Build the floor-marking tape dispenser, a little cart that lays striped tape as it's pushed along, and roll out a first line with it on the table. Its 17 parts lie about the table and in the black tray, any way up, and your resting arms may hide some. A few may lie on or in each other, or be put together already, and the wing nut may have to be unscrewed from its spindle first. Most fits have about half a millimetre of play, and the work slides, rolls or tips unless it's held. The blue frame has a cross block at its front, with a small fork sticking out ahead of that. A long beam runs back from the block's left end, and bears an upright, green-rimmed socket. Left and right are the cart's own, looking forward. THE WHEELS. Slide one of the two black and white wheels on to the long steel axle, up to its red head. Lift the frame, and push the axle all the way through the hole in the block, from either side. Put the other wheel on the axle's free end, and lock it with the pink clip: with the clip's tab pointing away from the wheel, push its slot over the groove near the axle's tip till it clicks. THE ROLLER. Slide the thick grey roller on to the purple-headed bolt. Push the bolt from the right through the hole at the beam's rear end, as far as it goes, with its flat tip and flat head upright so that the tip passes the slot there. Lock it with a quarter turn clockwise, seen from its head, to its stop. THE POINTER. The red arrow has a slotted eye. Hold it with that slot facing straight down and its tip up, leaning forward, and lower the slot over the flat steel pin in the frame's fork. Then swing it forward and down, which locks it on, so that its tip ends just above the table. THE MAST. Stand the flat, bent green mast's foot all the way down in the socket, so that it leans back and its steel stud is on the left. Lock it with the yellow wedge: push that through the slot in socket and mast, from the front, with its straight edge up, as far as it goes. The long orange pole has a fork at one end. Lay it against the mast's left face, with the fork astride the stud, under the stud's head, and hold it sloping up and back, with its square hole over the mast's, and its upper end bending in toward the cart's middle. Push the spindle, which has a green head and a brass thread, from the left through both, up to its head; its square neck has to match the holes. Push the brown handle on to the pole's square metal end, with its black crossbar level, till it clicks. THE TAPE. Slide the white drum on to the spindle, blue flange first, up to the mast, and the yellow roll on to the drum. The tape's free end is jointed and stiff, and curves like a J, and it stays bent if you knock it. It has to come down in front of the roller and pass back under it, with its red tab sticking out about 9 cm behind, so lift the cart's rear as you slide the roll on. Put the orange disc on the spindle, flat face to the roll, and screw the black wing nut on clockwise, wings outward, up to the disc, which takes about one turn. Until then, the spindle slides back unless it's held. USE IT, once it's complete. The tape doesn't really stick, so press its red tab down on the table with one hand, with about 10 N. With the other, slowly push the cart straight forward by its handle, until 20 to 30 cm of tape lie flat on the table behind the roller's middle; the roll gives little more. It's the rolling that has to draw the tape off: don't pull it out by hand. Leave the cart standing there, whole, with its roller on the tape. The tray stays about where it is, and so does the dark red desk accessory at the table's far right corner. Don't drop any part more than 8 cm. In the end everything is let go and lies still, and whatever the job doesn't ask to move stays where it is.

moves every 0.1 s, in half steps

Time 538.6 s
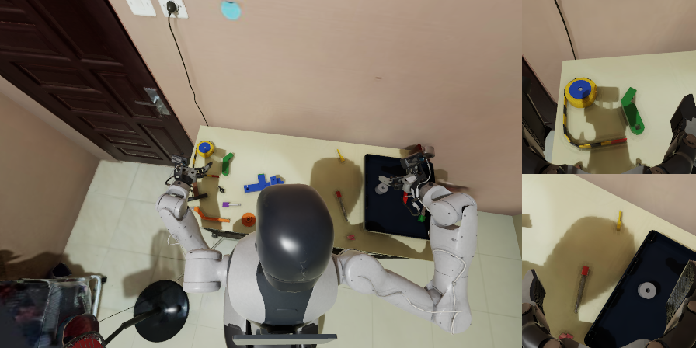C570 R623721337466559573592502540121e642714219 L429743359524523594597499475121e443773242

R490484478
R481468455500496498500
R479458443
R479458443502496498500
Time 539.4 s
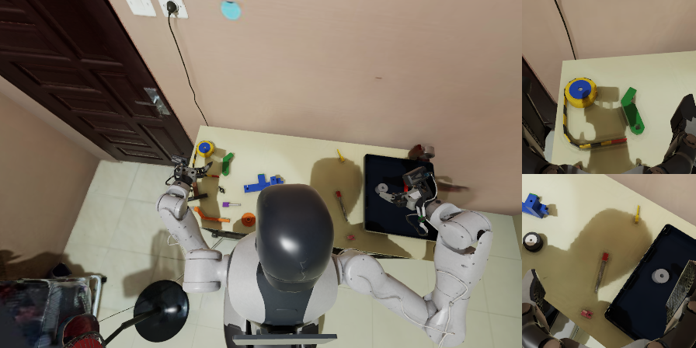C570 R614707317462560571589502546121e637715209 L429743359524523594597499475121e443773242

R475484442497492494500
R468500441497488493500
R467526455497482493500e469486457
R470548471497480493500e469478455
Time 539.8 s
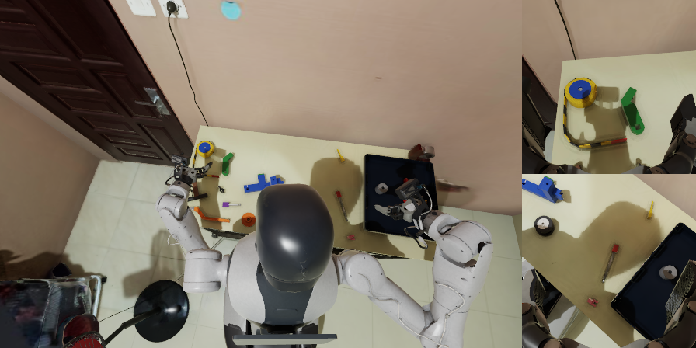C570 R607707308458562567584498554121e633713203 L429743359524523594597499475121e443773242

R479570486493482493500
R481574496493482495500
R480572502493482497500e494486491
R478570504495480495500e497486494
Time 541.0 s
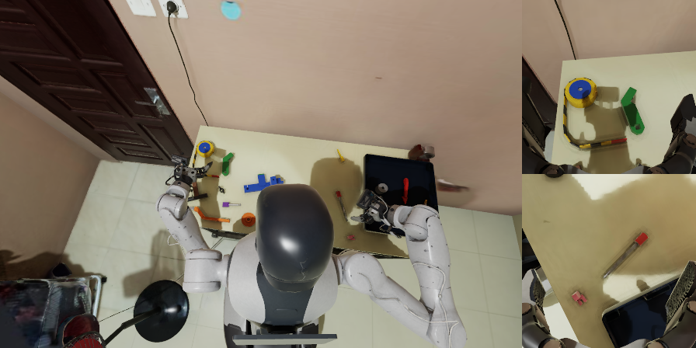C570 R596750308446574540555495583121e635714205 L429743359524523594597499475121e443773242

R478570502497480494500e516524530
R480570500495480497500
R485568495495478497494
R490568488495476495495
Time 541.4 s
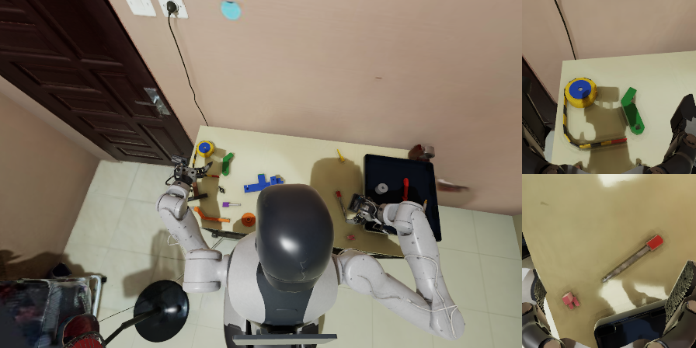C570 R593766308444578529540494592118e638716212 L429743359524523594597499475121e443773242

R500564478495476493480
R509564462493476493483
R521564441488474490475e513370536
R530560431486474490484e504400534
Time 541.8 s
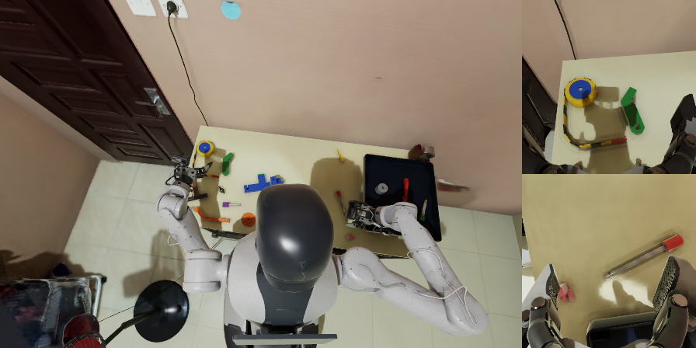C570 R595776301444581518523494597092e641698217 L429743359524523594597499475121e443773242

R536548432488478492475
R538538434490482492482
R525520461495490495489
R520514468495492497481e496468509
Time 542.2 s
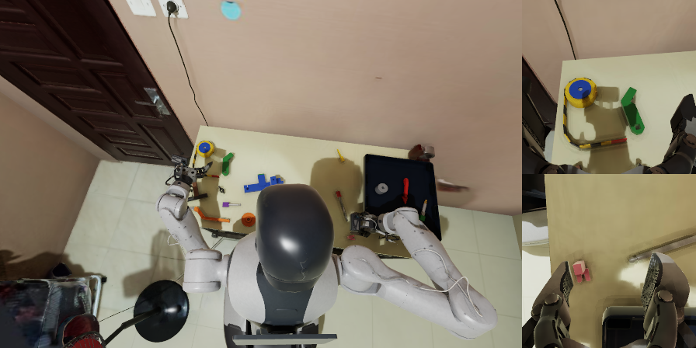C570 R601782291446584508511498599067e640689219 L429743359524523594597499475121e443773242

R524516465497490496482e494466511
R527520458495490495489
R515512475495494497500
R511508482498496498482
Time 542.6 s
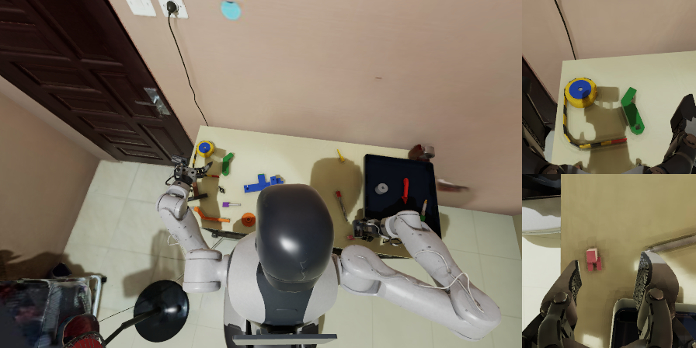C570 R604785286448585503504499600050e639685220 L429743359524523594597499475121e443773242

R513508481498494498482e496466521
R513510481498494498489e495458527
R514510477495494497500
R509508482
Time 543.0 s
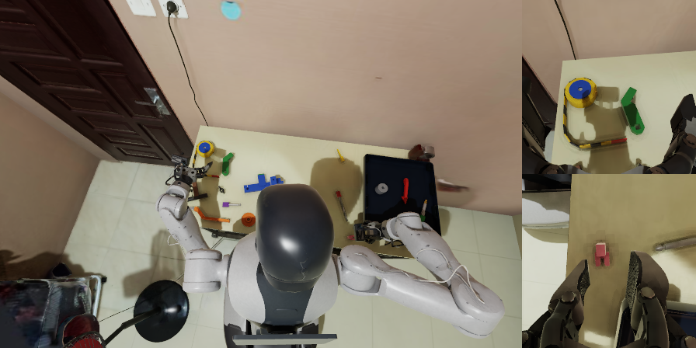C570 R606786282449586500500500600037e638680224 L429743359524523594597499475121e443773242

R508504488500498498500
R508504488e495468525
R506504491498498498500e494464534
R509508482495496497500
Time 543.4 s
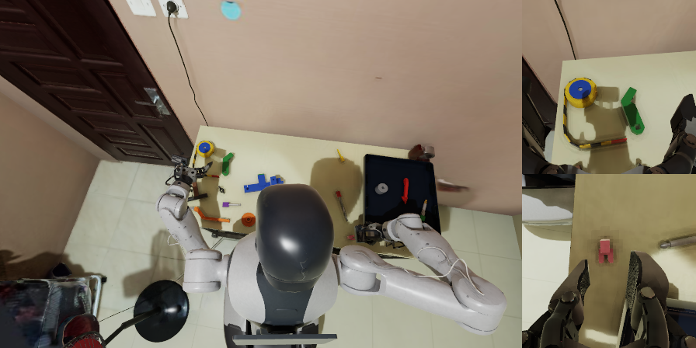C570 R608787281449586499498500600037e638676227 L429743359524523594597499475121e443773242

R506506489
R503502495
Re498490513
Re498490513
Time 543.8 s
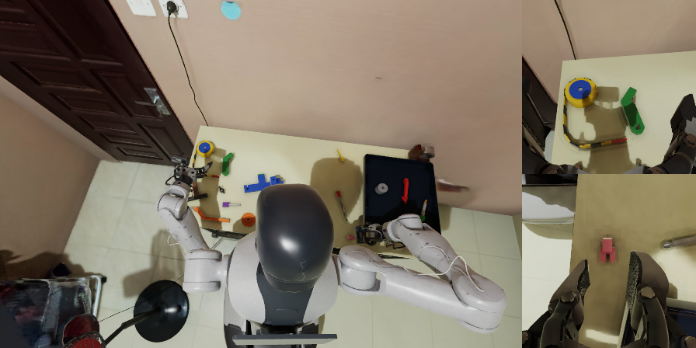C570 R608788280450586499498500600037e637675228 L429743359524523594597499475121e443773242

R503500495
hold
hold
hold
R494524499
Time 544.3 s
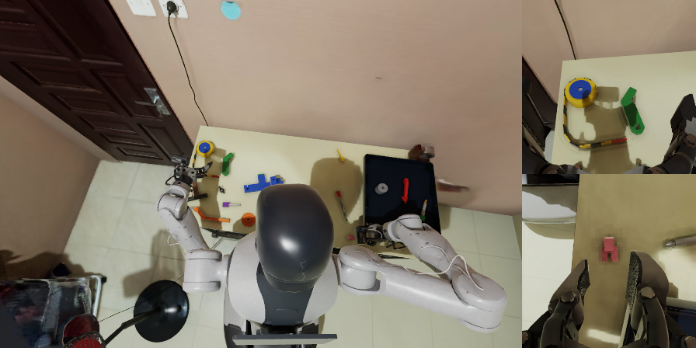C570 R608788280450587499498500600037e638674229 L429743359524523594597499475121e443773242

R487544498
R483540495498498502500
R485532497
R491530498e511512526
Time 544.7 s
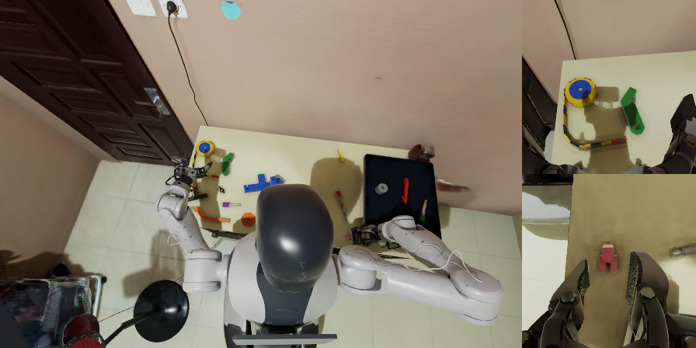C570 R606795280450586499497500600037e640679232 L429743359524523594597499475121e443773242

R491528496e509510527
R495520495
R493516497
R496514499
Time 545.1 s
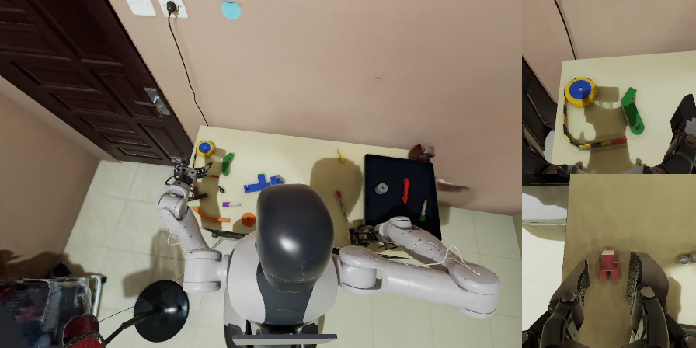C570 R605799280450586498497500600037e642680235 L429743359524523594597499475121e443773242

R496514499
R496512499
R496512499
R496512499
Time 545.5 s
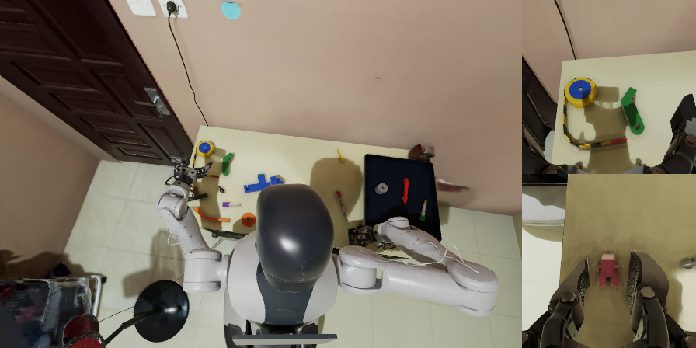C570 R604801280450586498497500600037e642682236 L429743359524523594597499475121e443773242

R498512498
R498508498500500500464
R500504498500500498464
R500502498498500498477
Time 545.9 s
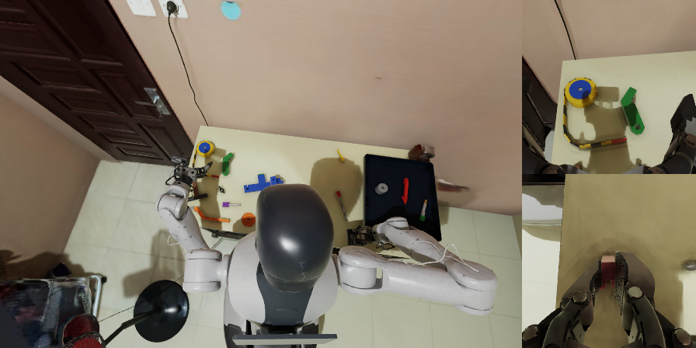C570 R604803279450587498497500600012e643683236 L429743359524523594597499475121e443773242

R498500498498500500489
R498500500500498500489
R500500500500500500489
hold
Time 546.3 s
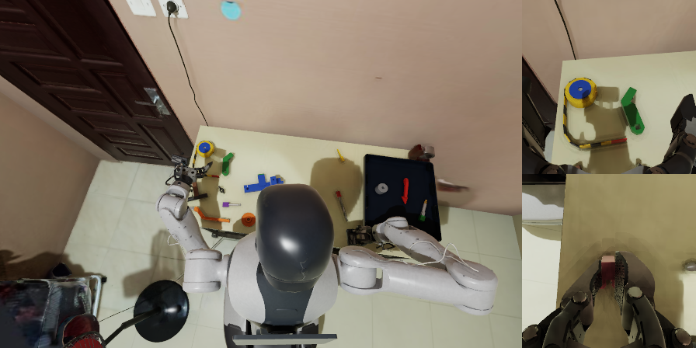C570 R604803279450587498497501600012e643683236 L429743359524523594597499475121e443773242

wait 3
R498468500
R498436502
R487438529502494500490
R477458551504490499490
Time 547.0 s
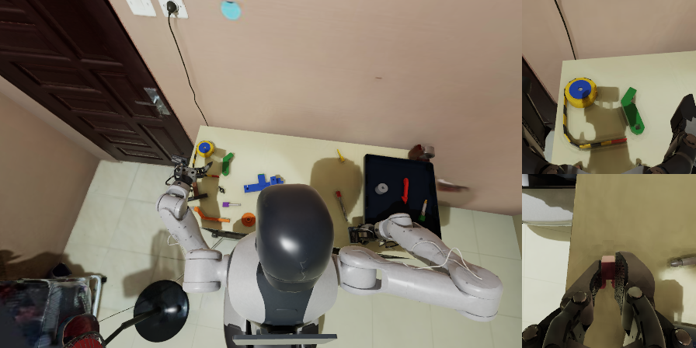C570 R603794280450586496496503600012e640678234 L429743359524523594597499475121e443773242

R458480559504490501490
R447494553502490502490e517530537
R435498541502490502490e516528542
R432500527500492500490
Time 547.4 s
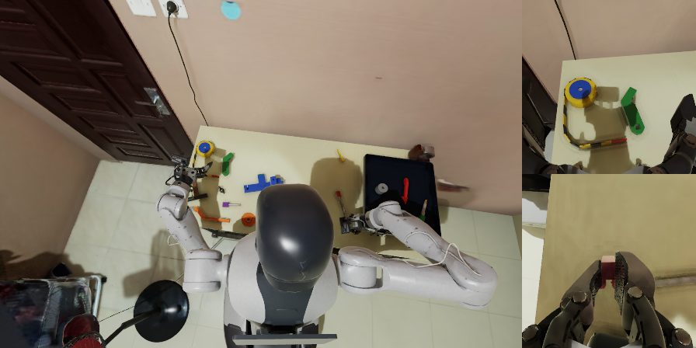C570 R592792291451587494490501600012e643684240 L429743359524523594597499475121e443773242

R427500522500494502490
R425500525500492502490
R425500523500492502490
R426498527501492504490
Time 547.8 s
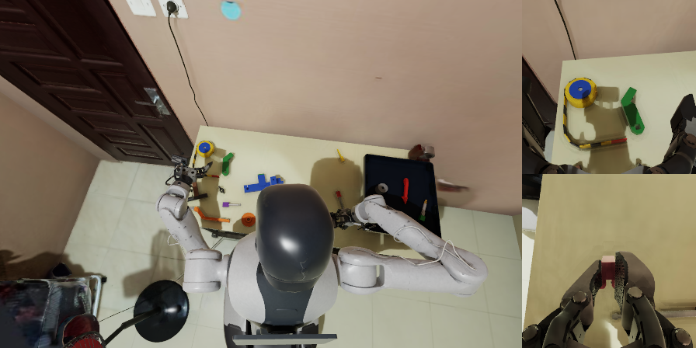C570 R579792296451587492486501599012e646695246 L429743359524523594597499475121e443773242

R425498525501494504490
R424498527502494502490
R423496525500494502490
R421496525501492504490
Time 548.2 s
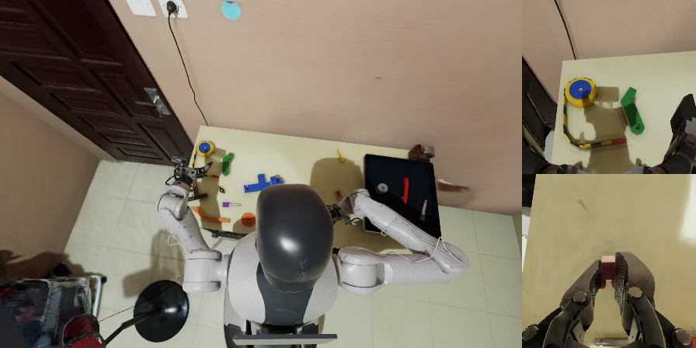C570 R566792300452587490483503599012e646713252 L429743359524523594597499475121e443773242

R422496529503492506490
R422494531503494506490
R424494531503494504490
R424494531503494504490
